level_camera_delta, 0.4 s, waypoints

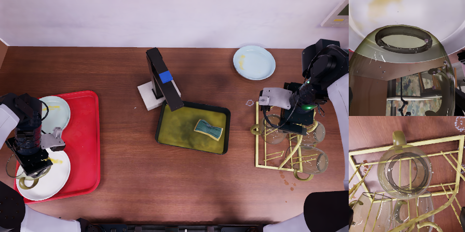R 330 518 201, 12 99 0, 30 -4 95, 95. L -461 602 68, -43 77 -47, 70 -4 -71, 91. Camera 707, 0 93 36, 100 0 0

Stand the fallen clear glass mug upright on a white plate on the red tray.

R500500500500500500501 L495502487489502514459
